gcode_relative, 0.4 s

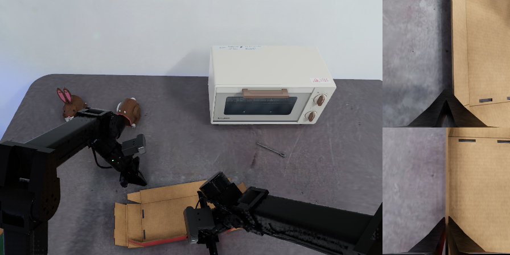R 206 -9 30, -6 58 -82, 99 16 4, 2. L 352 126 34, -29 -54 -79, -90 -13 42, 0. Camera 3 -5 739, 62 -1 -79, -1 -100 1

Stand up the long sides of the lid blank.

T1 G91 G1 X-0.1 Y-0.9 Z-1.9 A-0.8 B0.3 C0.0 S0.0
T2 G91 G1 X-20.7 Y-5.1 Z-7.2
